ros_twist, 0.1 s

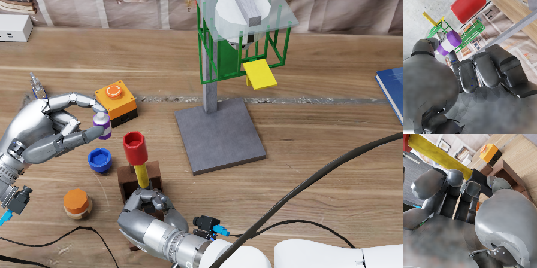R 429 137 129, 97 16 -18, 15 -99 -7, 17, tips -44 -147 236, -46 -177 238, -11 -127 172, 11 -127 167, 23 -134 139. L 428 187 341, 5 -100 -8, 100 6 -4, 21, tips -70 149 219, -70 181 220, -32 148 127, -13 150 125, 2 166 111. Camera -5 -6 892, 60 6 -80, 7 -100 -2

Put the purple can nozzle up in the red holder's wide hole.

right_twist: {linear: {x: 0.000, y: 0.000, z: 0.000}, angular: {x: 0.00, y: 0.00, z: 0.00}}
right_gripper: {position: 0.000}
right_thumb: {thumb_x: 0.000, thumb_y: 0.000, thumb_z: 0.000}
right_index: {index_x: 0.000, index_y: 0.000, index_z: 0.000}
right_middle: {middle_x: 0.000, middle_y: 0.000, middle_z: 0.000}
right_ring: {ring_x: 0.000, ring_y: 0.000, ring_z: 0.000}
right_little: {little_x: 0.000, little_y: 0.000, little_z: 0.000}
left_twist: {linear: {x: -0.001, y: -0.062, z: -0.011}, angular: {x: -0.10, y: -0.01, z: -0.03}}
left_gripper: {position: 0.003}
left_thumb: {thumb_x: 0.000, thumb_y: 0.000, thumb_z: 0.000}
left_index: {index_x: 0.000, index_y: 0.000, index_z: 0.000}
left_middle: {middle_x: 0.000, middle_y: 0.000, middle_z: 0.000}
left_ring: {ring_x: 0.000, ring_y: 0.000, ring_z: 0.000}
left_little: {little_x: 0.000, little_y: 0.000, little_z: 0.000}
